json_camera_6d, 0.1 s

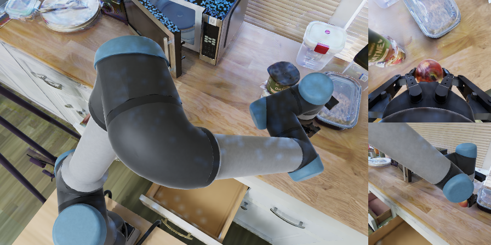R 376 4 882, 22 30 93, 56 74 -38, 68. Camera 879, 0 -46 -89
{"arm": {"position": [0.376, 0.004, 0.882], "rotation": [0.796, -0.606, 0.007, 0.564, 0.736, -0.375], "gripper": 0.068}}

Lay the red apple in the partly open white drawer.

{"arm": {"position": [0.368, -0.001, 0.884], "rotation": [0.794, -0.608, 0.007, 0.566, 0.735, -0.374], "gripper": 0.027}}
